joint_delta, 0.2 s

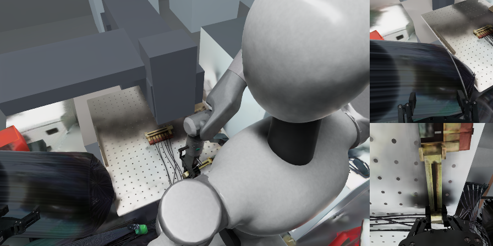R joints 102 4 -121 -108 -77 -48 9, 246 68 19, -1 14 -99, -100 -7 0, 18. L joints 75 51 -82 -95 -49 18 -72, 257 529 228, 72 -41 -56, -49 -87 0, 70. Camera -132 297 816, 56 -32 -76, -49 -87 0

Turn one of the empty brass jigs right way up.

R506566499453459547484498
